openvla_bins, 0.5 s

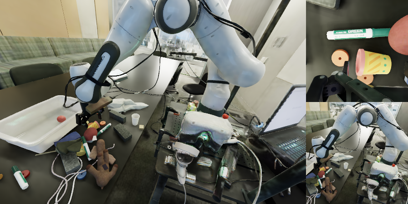R -356 125 660, -12 85 52, -48 41 -78, 84. Camera 563, 15 -84 -52

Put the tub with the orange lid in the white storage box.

128 128 128 128 127 129 255
